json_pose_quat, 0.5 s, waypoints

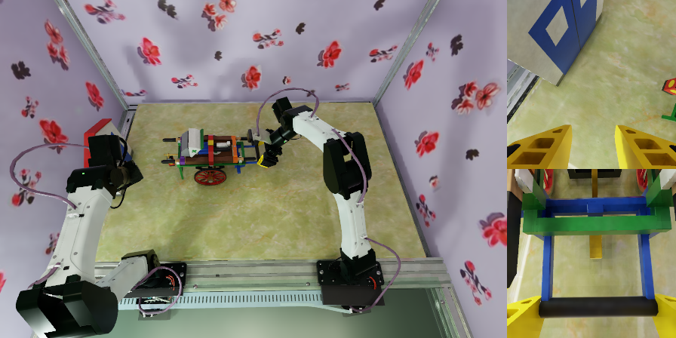R 413 -31 75, -7 64 -77, 99 11 0, 79. L 262 378 188, 49 29 -82, 52 -86 1, 33. Camera -106 -5 847, 50 -1 -86, -1 -100 0
{"right": {"position": [0.413, -0.031, 0.075], "rotation": [0.256, -0.628, -0.699, -0.227], "gripper": 0.079}, "left": {"position": [0.262, 0.378, 0.188], "rotation": [0.077, -0.919, -0.256, -0.290], "gripper": 0.033}}

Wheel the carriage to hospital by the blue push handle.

{"right": {"position": [0.398, 0.062, 0.086], "rotation": [0.252, -0.647, -0.679, -0.239], "gripper": 0.038}}
